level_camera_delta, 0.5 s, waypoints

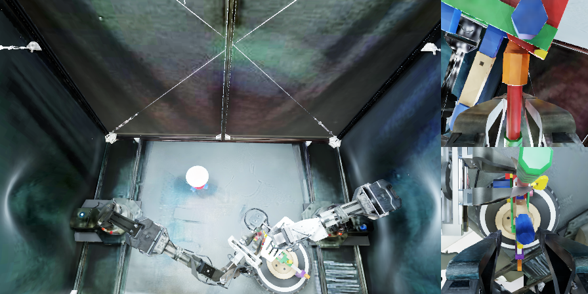R 210 996 100, -3 100 1, 63 1 78, 42. L 174 1053 141, 70 11 70, -68 40 61, 13. Camera 1238, 2 90 44, 100 -2 0

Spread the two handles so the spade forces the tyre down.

R502518506501502498501 L500504500501500501487
